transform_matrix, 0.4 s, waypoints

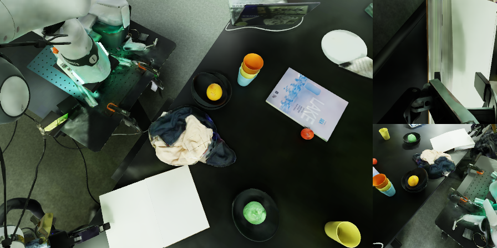R 407 -449 52, 46 62 -63, 39 50 77, 50. Camera 577 -191 835, -16 25 -95, 84 54 0
matrix: -0.798 0.391 0.459 0.407 0.603 0.499 0.623 -0.449 0.014 0.774 -0.633 0.052; gripper: 0.050

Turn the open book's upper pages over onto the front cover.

matrix: -0.797 0.391 0.460 0.427 0.604 0.512 0.611 -0.439 0.004 0.765 -0.644 0.039; gripper: 0.049
